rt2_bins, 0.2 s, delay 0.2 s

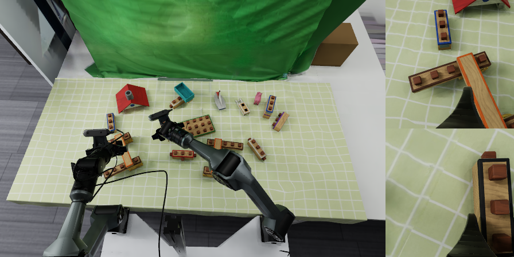R 373 135 40, 39 15 -91, 47 -88 6, 44. L 249 321 163, 66 6 -75, 14 -99 4, 54. Camera -83 -6 977, 45 3 -89, 5 -100 0

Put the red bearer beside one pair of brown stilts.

0 145 90 138 127 130 121 138 137 86 122 124 151 119 68
